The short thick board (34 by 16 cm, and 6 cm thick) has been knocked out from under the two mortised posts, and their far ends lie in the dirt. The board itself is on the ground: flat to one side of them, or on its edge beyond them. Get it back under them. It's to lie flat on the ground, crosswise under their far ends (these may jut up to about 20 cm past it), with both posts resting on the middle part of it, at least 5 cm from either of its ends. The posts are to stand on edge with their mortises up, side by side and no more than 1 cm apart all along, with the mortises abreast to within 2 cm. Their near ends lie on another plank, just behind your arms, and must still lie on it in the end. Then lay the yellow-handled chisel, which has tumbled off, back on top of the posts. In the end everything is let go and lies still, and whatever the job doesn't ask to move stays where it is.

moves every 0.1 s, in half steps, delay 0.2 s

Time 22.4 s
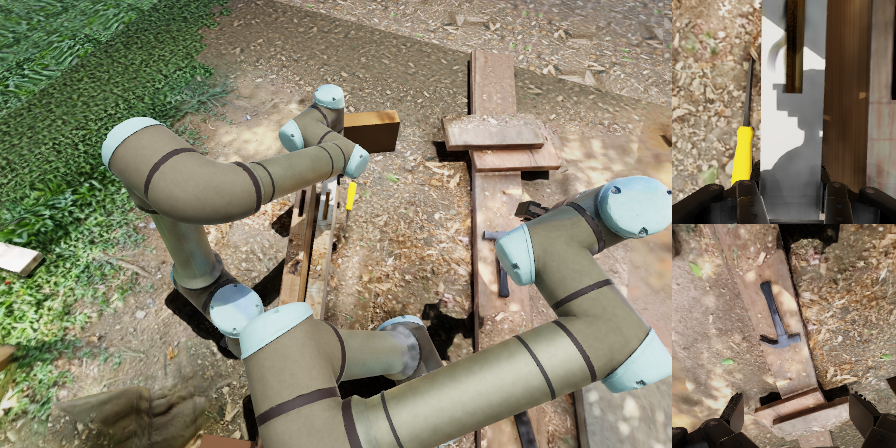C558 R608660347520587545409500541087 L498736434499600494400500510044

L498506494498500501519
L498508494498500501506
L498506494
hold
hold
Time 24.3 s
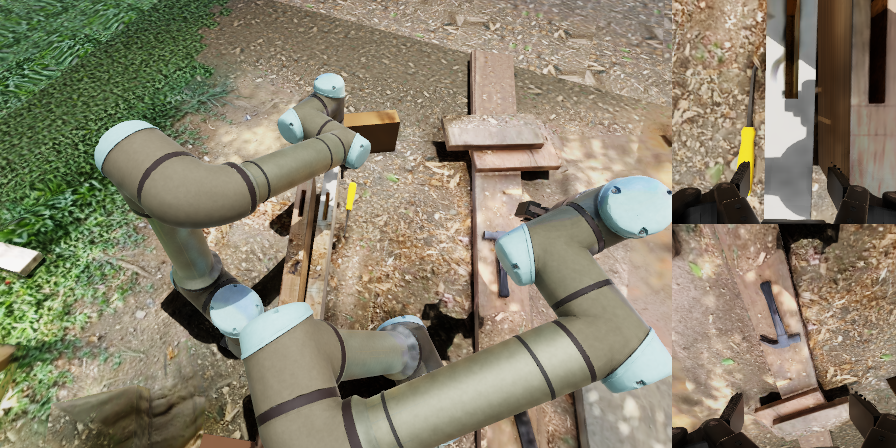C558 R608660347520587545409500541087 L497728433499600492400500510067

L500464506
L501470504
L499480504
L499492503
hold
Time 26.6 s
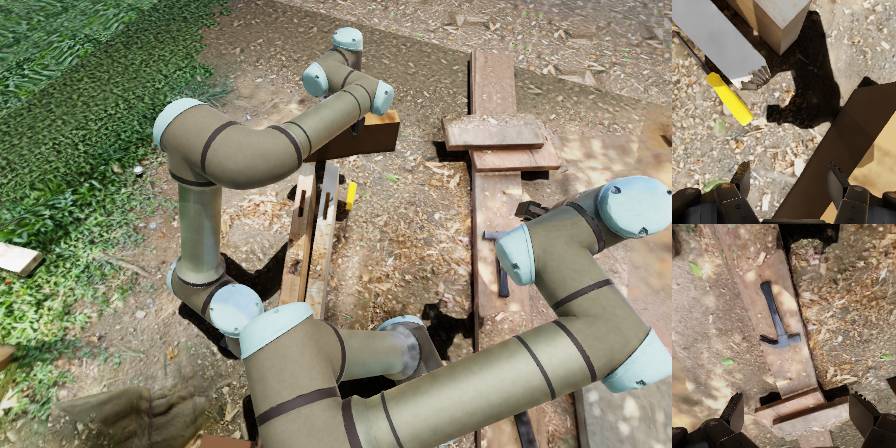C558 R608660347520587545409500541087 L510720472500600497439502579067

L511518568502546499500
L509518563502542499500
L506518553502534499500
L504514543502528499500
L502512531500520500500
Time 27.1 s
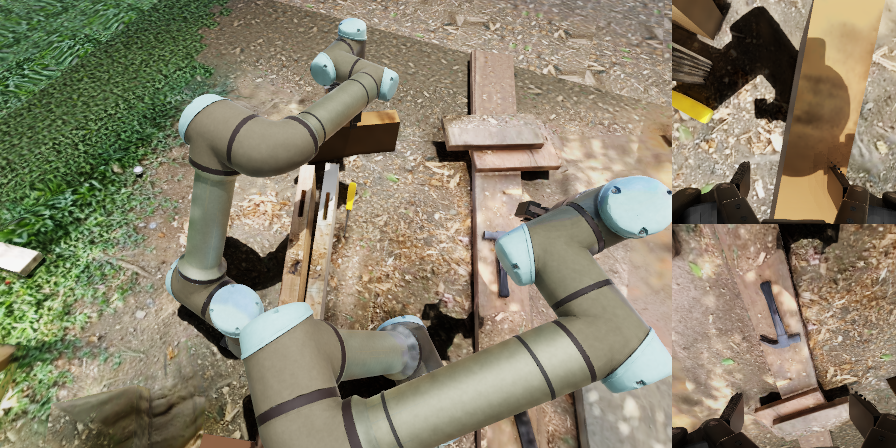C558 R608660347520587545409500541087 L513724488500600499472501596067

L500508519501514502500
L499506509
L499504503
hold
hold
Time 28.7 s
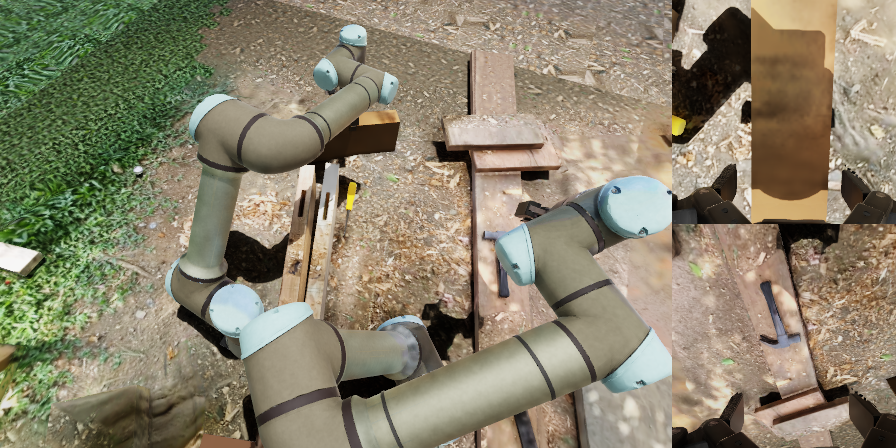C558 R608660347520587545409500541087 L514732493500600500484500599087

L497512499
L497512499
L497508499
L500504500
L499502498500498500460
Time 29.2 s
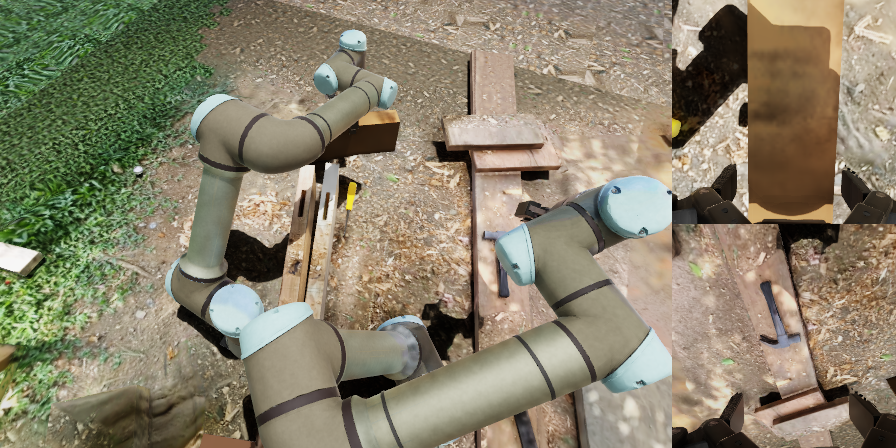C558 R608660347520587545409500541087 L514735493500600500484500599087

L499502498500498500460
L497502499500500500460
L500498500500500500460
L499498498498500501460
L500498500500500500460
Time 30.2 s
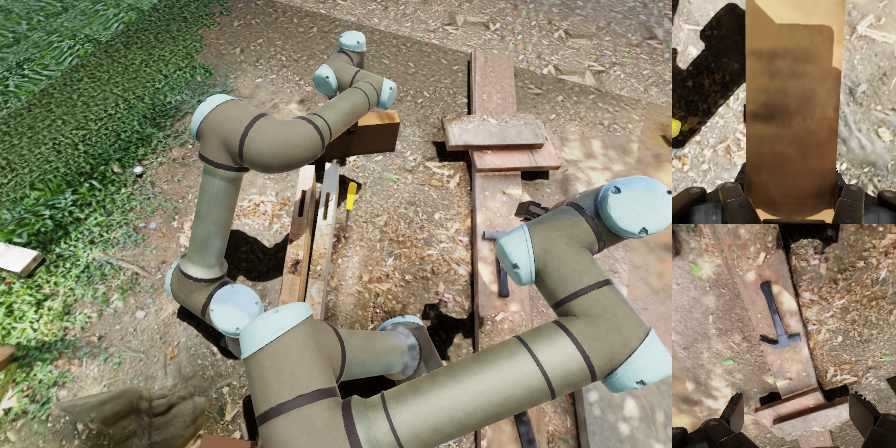C558 R608660347520587545409500541087 L514736493500600500484500599063

L501492502
L500486500
L500476500
L500468500
L501460502
L501460502
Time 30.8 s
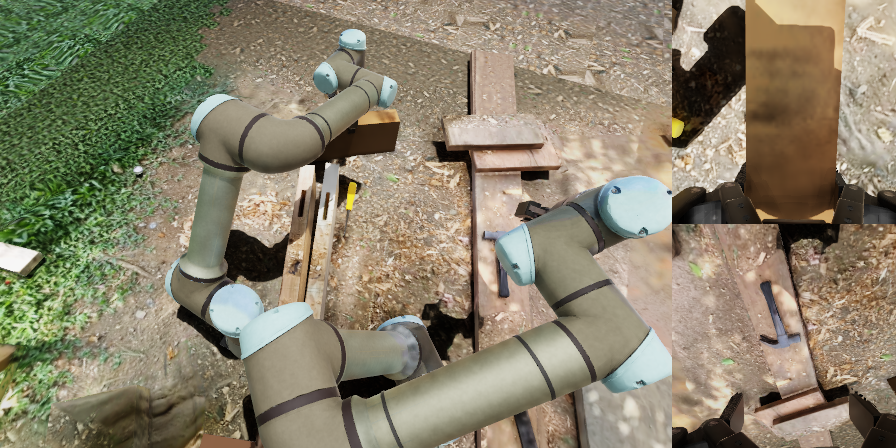C558 R608660347520587545409500541087 L514734493500600499483501599063

L500472500
L501484502
L500494500
L500496500
L500496500
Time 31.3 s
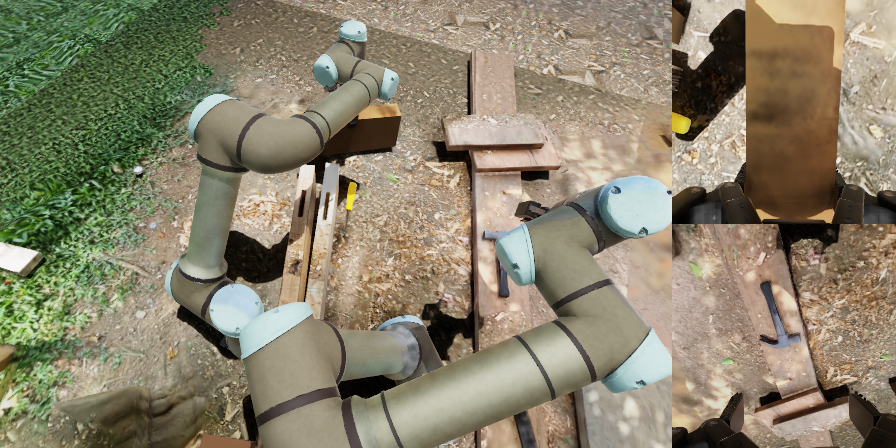C558 R608660347520587545409500541087 L514729493500600499483501599063

L500496500
L500496500
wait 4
L555490456494518502490
L667466347478558503490
L658468357478554503490
L683452301471570502490
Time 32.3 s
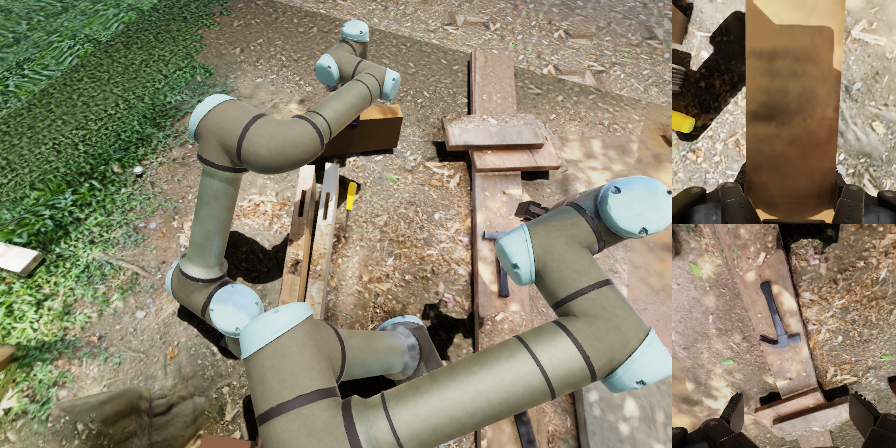C558 R608660347520587545409500541087 L519727488499600497490503599063

L627460334476556504490
L500500500500500500490
L500500500500500500490
L502490480495510504460
L487500494496508506460
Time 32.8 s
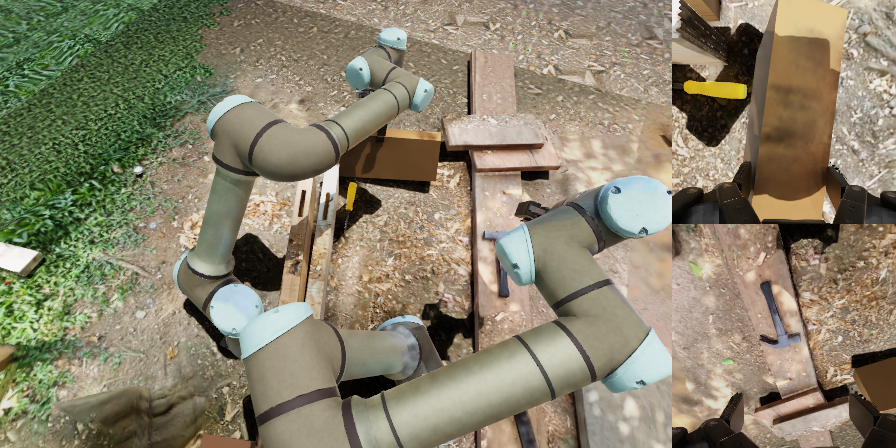C558 R608660347520587545409500541087 L539724472499599490510510599059

L492508509499500503460
L494510506499500503470
L497512499498500501485
L499512498498500501494
L497510497
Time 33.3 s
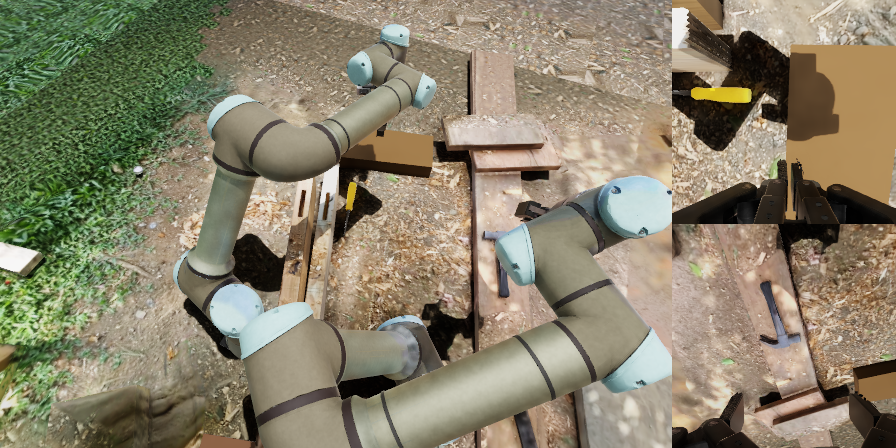C558 R608660347520587545409500541087 L538722471497599489513512598003

L497508499
L499508498
L500506500
hold
hold
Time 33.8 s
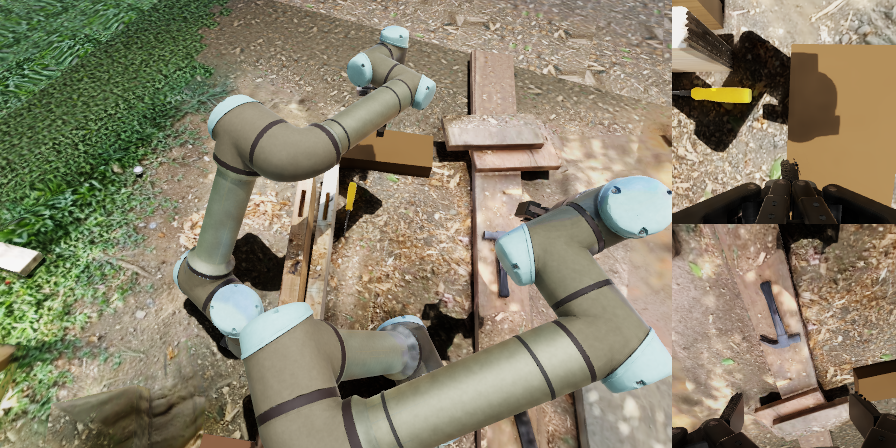C558 R608660347520587545409500541087 L538723471497599488513512598000

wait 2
L501502502500498500500
L505504509501492502500
L512506517503482501500
L518508528503472501500
L522512535503464501500
L528516543503458501500
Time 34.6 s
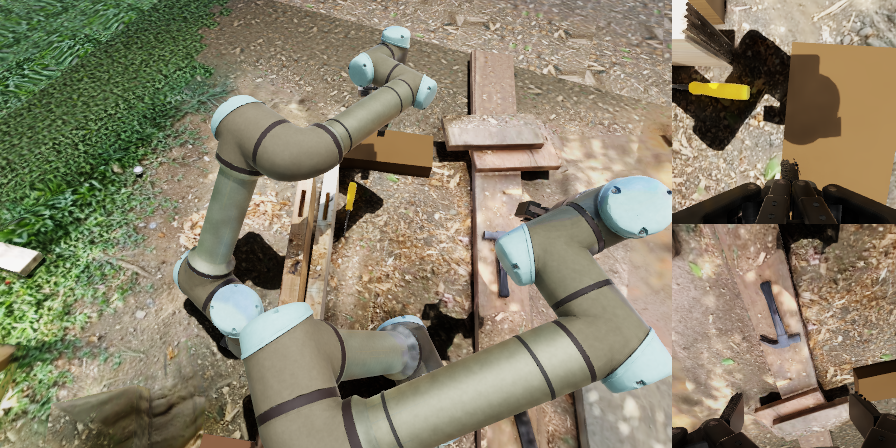C558 R608660347520587545409500541087 L539724473496599488506512599000

L531522546503452503500
L533524552503446503500
L533528554503442503500
L532530557503438501500
L532534557503436501500
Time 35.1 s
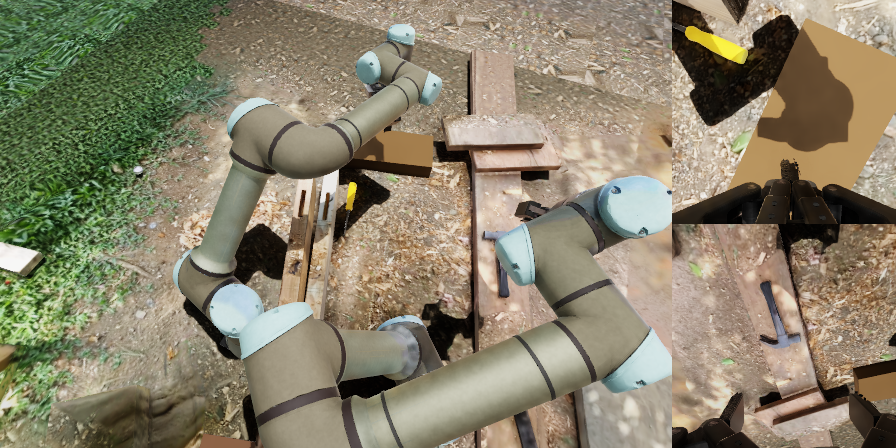C558 R608660347520587545409500541087 L546729483499599490470509595000

L532536557503434501500
L529538553501436502500
L528538552501438502500
L525538548501440502500
L521538543501442502500
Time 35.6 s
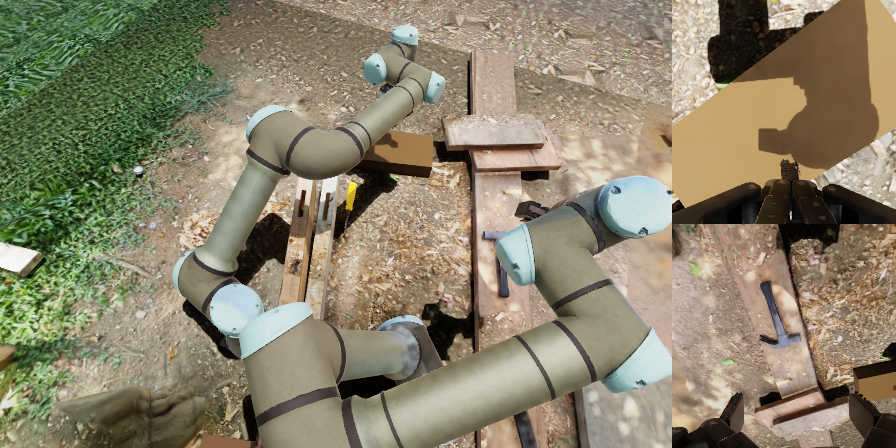C558 R608660347520587545409500541087 L553736496502600492427507568000

L516536539500446500500
L514534535500452500500
L514528529500460500500
L510524524500466500500
L506518517500476500500
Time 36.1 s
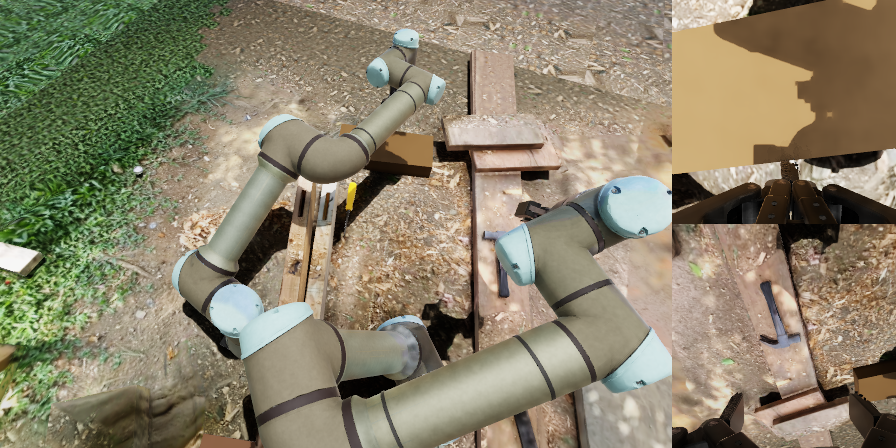C558 R608660347520587545409500541087 L558744505504600494405506531000

L503512509500484500500
L501506504500494500500
hold
hold
hold
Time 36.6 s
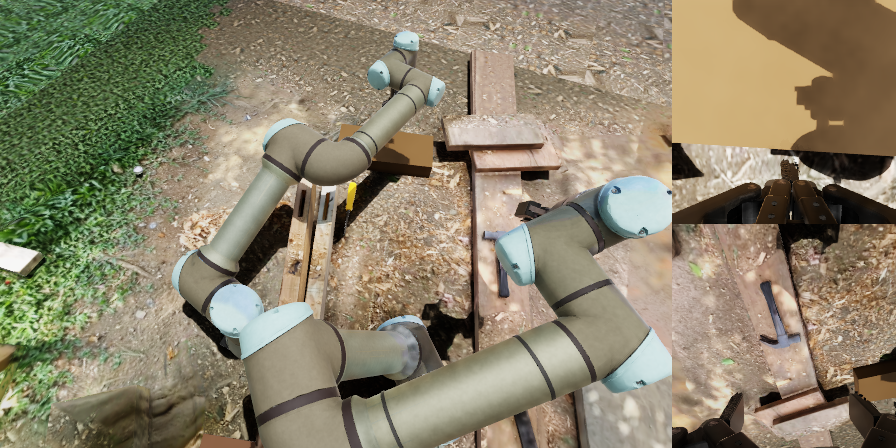C558 R608660347520587545409500541087 L559748508505600495402506517000

hold
L500512500
L502522499
L502532499
L504532499
L503534497
L503528497
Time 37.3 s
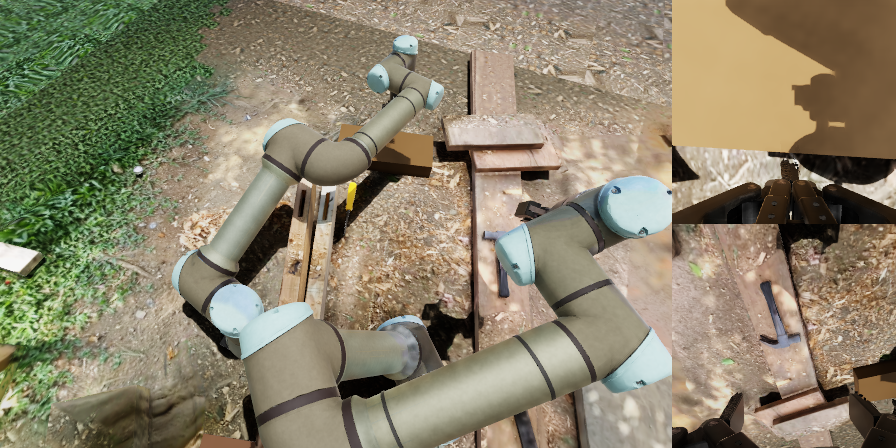C558 R608660347520587545409500541087 L559751508505600495402506517000

L503528497
L504530499499502498500
L503536497
L503536497
L501534497
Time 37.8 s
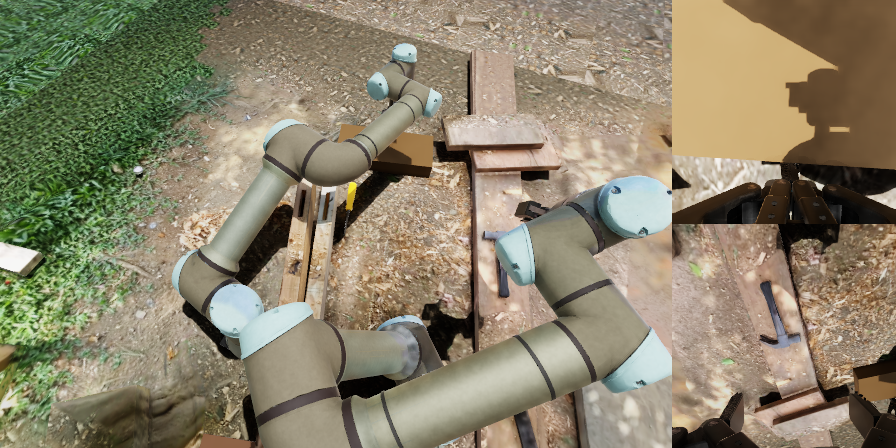C558 R608660347520587545409500541087 L560758508505600495402506518000

L502528499
L501506491
L501488485
L500478483
L504478482502506499500
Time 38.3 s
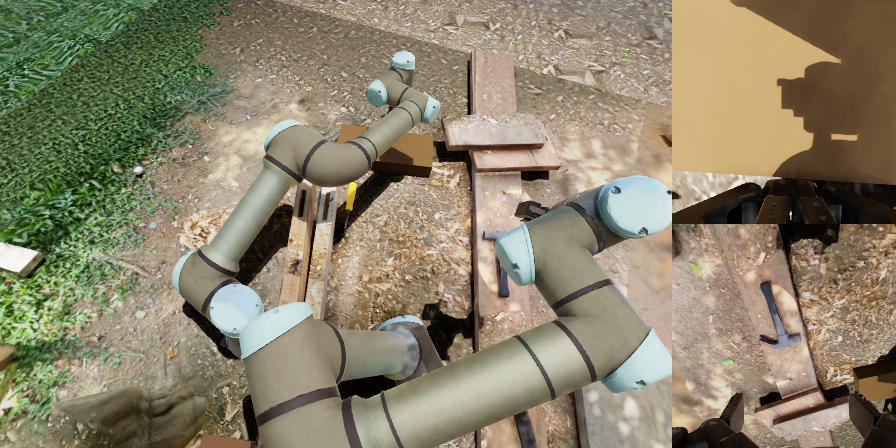C558 R608660347520587545409500541087 L559764507505600494402506518000

L505484473500510500500
L508484468500512500500
L507484466499510498500
L507484466499510498500
L507486472500508500500
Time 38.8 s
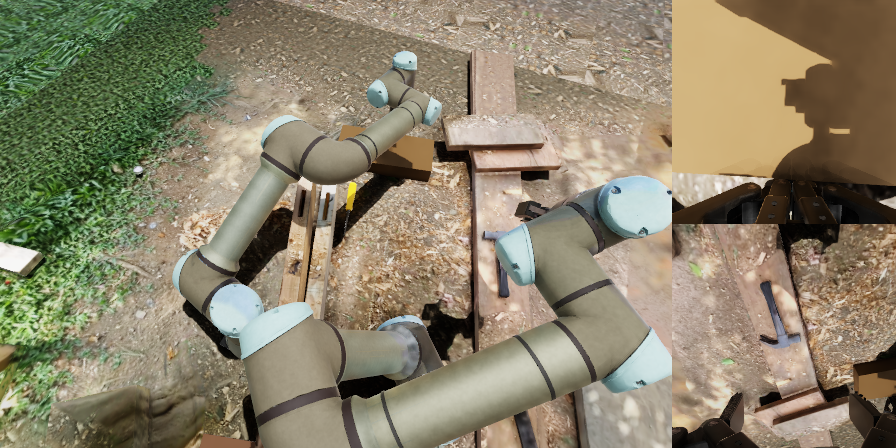C558 R608660347520587545409500541087 L560760502505600494403506523000

L505488473500510500500
L505488471500510500500
L503484465500512500500
L505484466500510500500
L503484467500510500500
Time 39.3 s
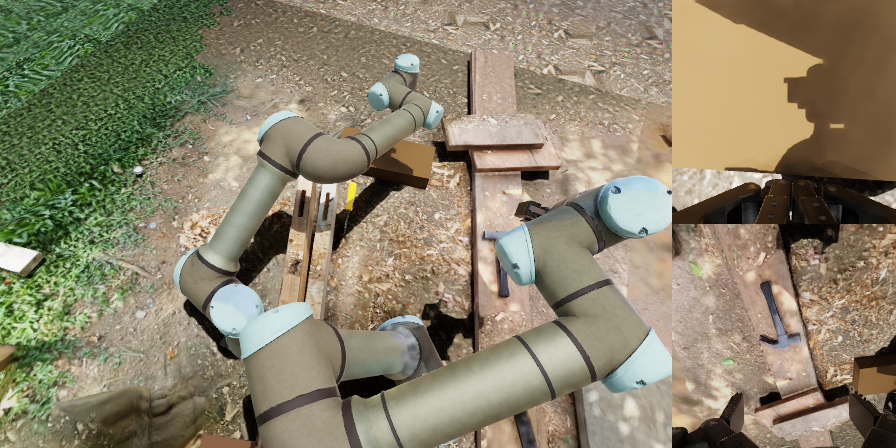C558 R608660347520587545409500541087 L560758496505600494405507530000

L504488473499508498500
L504488473500510500500
L503486472500510500500
L502486468500510500500
L500486470500508500500
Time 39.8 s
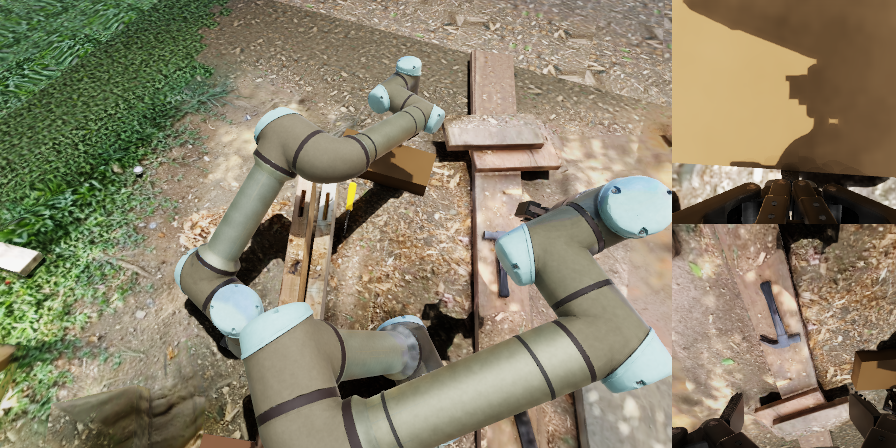C558 R608660347520587545409500541087 L561756490505600494407507537000

L502488474500508500500
L500488477500508500500
L499490479499508498500
L501492485
L505492496
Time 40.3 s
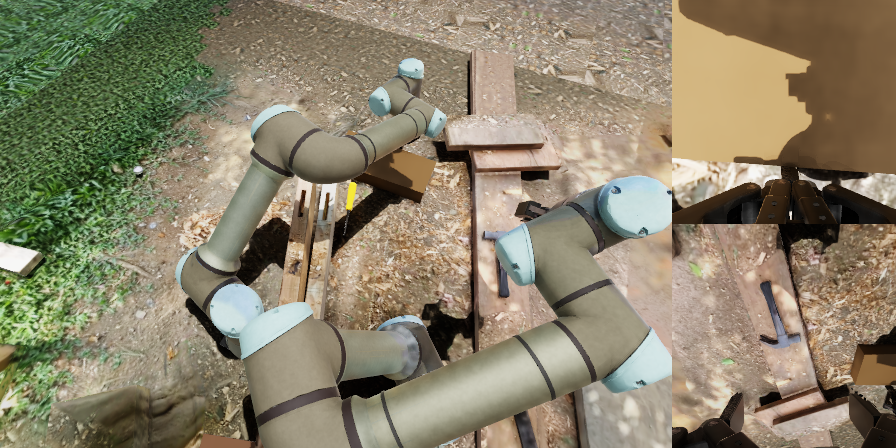C558 R608660347520587545409500541087 L560754484504600493410506543000

L508492506
L507492508
L504488505
L503476503
L503468503
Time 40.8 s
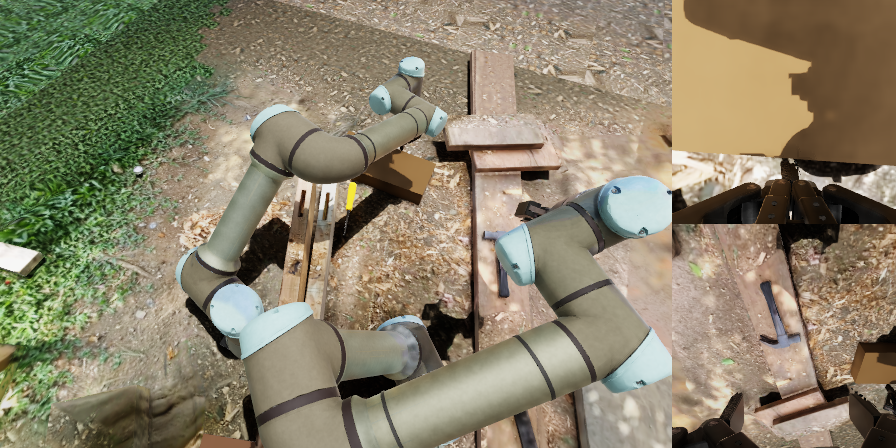C558 R608660347520587545409500541087 L561752484504600493411507545000

L504466505
L501476504
L501488502
L500494500
L502496499
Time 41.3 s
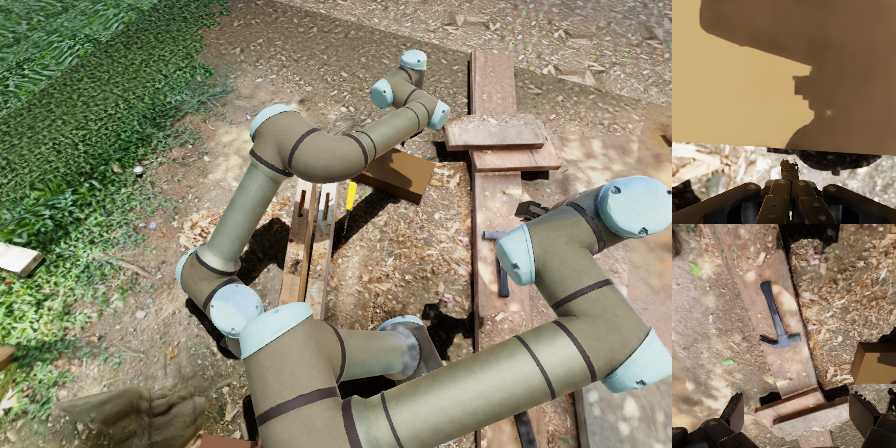C558 R608660347520587545409500541087 L562748485504600493411507545000

L502496499
L502496499
L502496499
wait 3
L496500501500496500500
L485498505501488502500
L467500509499476503500
L448500514499464503500
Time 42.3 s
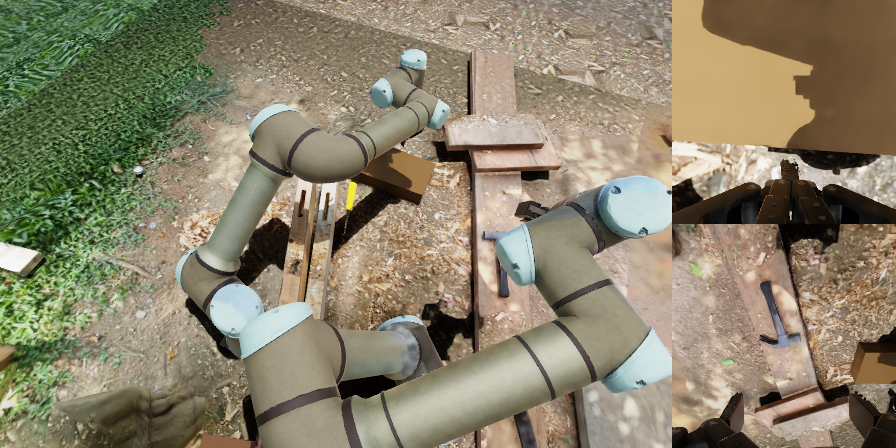C558 R608660347520587545409500541087 L561747485505600493410507543000

L433500515499454503500
L423498516499444503500
L410500516497438503500
L401502515497432503500
L396502511497428503500
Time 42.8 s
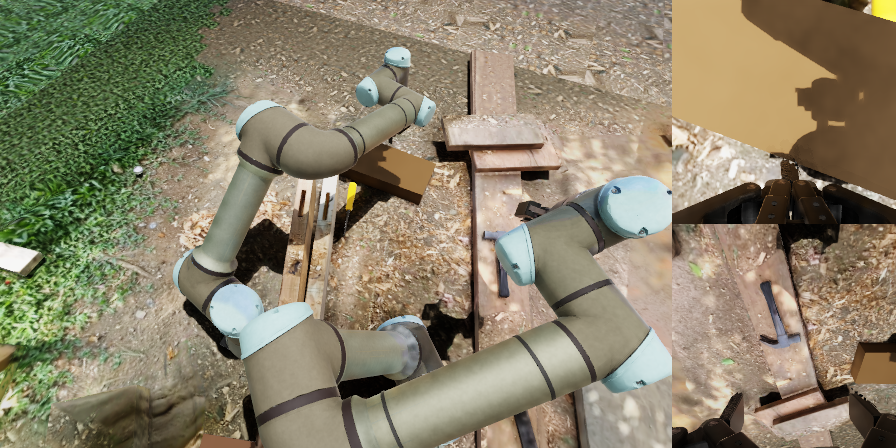C558 R608660347520587545409500541087 L548747488505600494401505511000

L393500507499424503500
L391500504497424503500
L394502500496426501500
L398504497496428501500
L404504493498432501500
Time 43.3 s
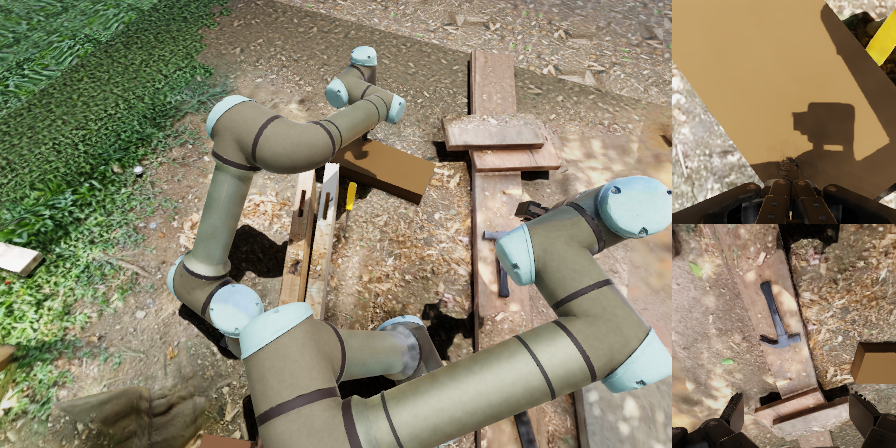C558 R608660347520587545409500541087 L525747489506600494411503454000

L413504492497438503500
L425504490497446503500
L436504492498456501500
L452502491498468501500
L469502496500480500500
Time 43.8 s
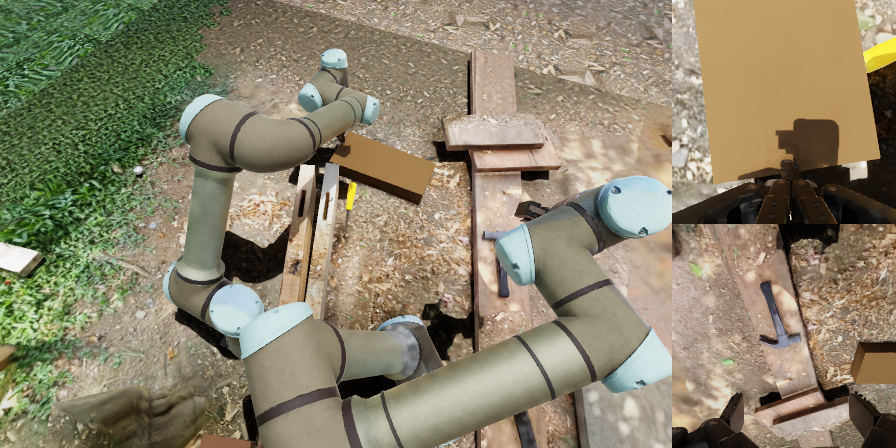C558 R608660347520587545409500541087 L505747488507600495444500417000

L486502496498490501500
L494502500
hold
hold
L498504501
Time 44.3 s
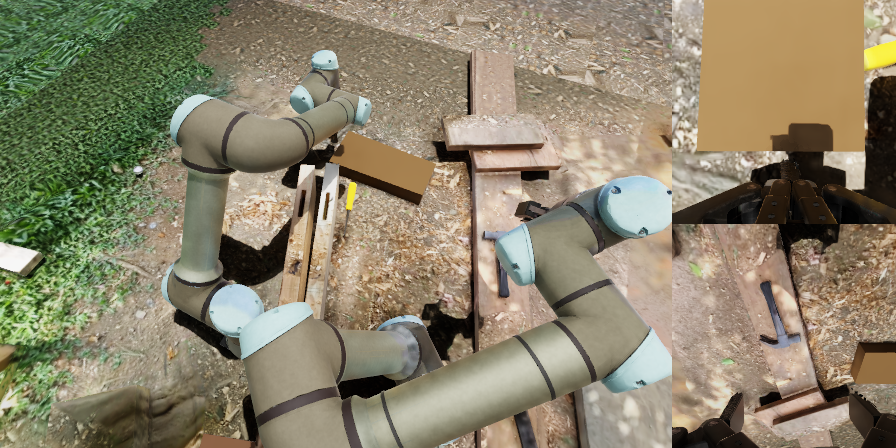C558 R608660347520587545409500541087 L500747487508600496455500411000

L498504501
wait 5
L500512500
L500524500
L500534500
L501534497
L501534497
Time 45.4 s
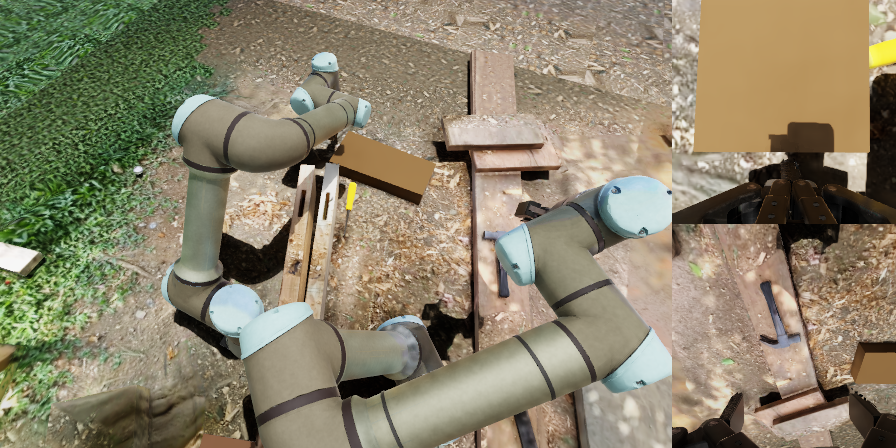C558 R608660347520587545409500541087 L500750487508600496455500411000

L501532497
L502534499
L502534499
L501534497
L501534497
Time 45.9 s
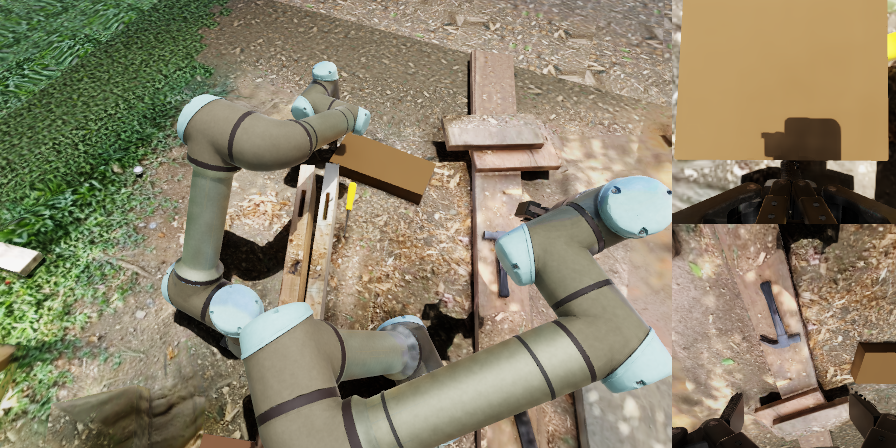C558 R608660347520587545409500541087 L500757487508600496455500411000

L501534497
L502532499
L505514496
L507500496
L509490495
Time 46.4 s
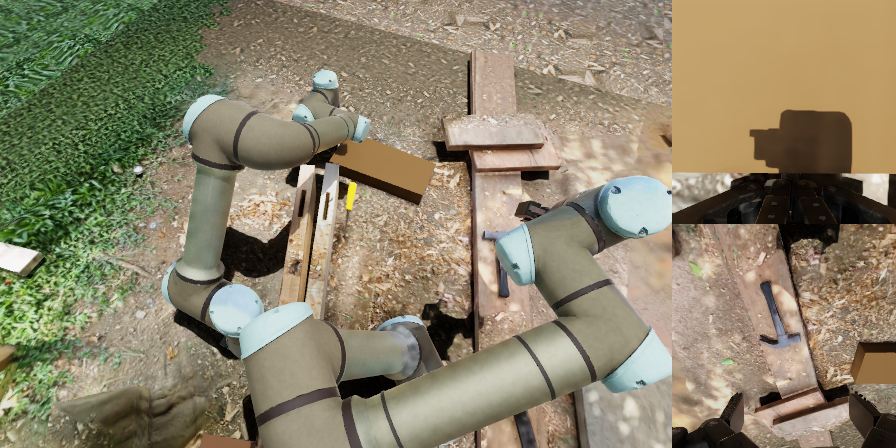C558 R608660347520587545409500541087 L500764487508600496455500411000

L507488496
L509486495
L509486495
L509486495
L509488495
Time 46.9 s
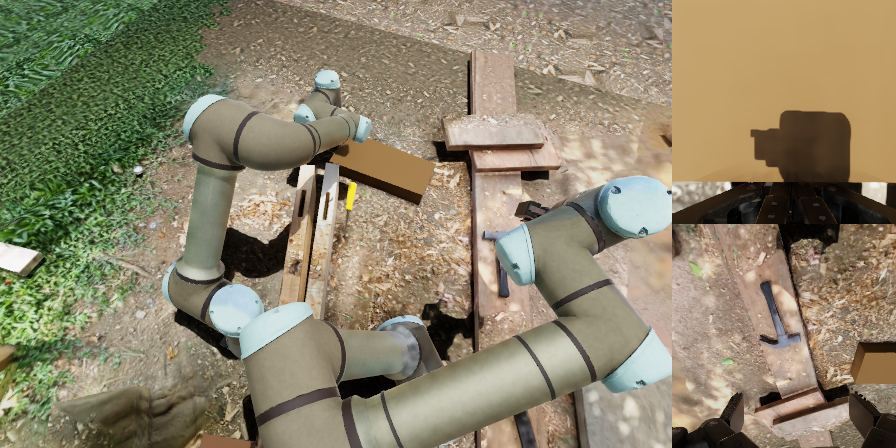C558 R608660347520587545409500541087 L501763486508600495455499411000

L511486494
L513484495
L513484494
L514482493
L517480494
